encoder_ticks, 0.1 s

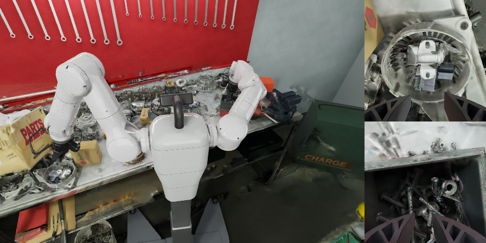R joints 19 -50 -51 -43 51 19 66, 570 -419 143, 19 6 -98, 86 -50 13, 17. L joints 96 76 -26 -130 -16 -11 -8, 146 559 171, 9 36 -93, -99 17 -3, 39. Camera -577 62 958, 76 -10 -65, -13 -99 0
2265,1475,1469,1561,2631,2261,2800,17,3136,2910,1747,568,1871,1921,1961,39

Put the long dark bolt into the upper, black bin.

2305,1468,1475,1510,2635,2304,2802,17,3136,2910,1747,568,1871,1921,1961,40
